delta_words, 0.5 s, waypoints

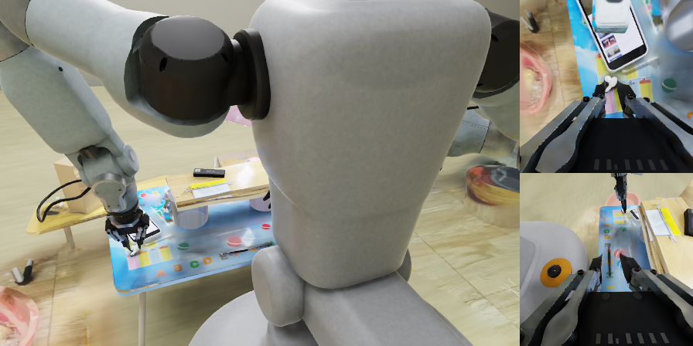R 22 535 810, -71 65 -26, -34 0 94, 29. L -296 649 782, -7 94 33, 98 0 20, 20. Camera 663, 0 49 87, 100 0 0

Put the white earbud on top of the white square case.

R right 0 open 1 L left 1 up 25 away 1 tipaway 0 close 18
